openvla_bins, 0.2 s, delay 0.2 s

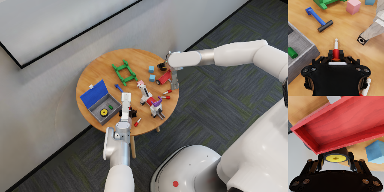R 119 -183 1150, -13 -7 99, -97 20 -11, 43. L -80 73 1018, 3 -33 94, 100 4 -2, 15. Camera 932, 0 -50 -86

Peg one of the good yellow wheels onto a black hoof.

120 127 89 103 114 130 0 142 118 102 138 136 138 0
